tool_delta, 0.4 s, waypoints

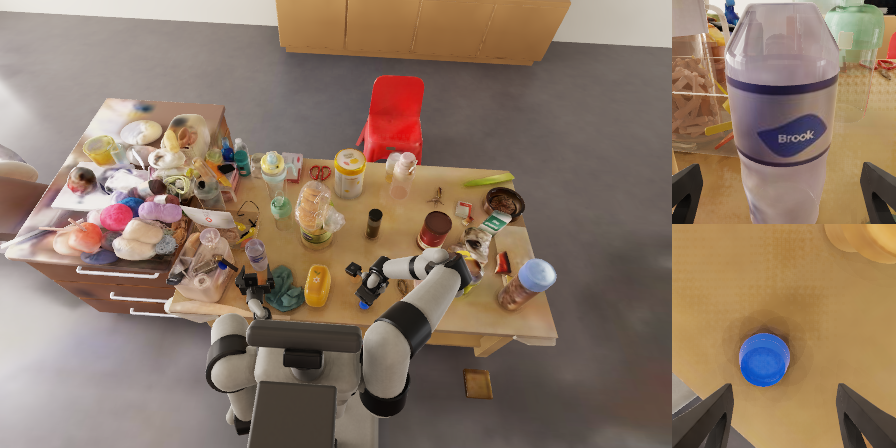R 142 1194 498, -8 99 8, 66 -1 75, 56. L -264 1177 592, -9 1 100, 100 0 9, 84. Camera 1263, 2 83 56, 100 -2 0

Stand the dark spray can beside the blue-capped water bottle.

R511515487499506502508 L503502477494501499494
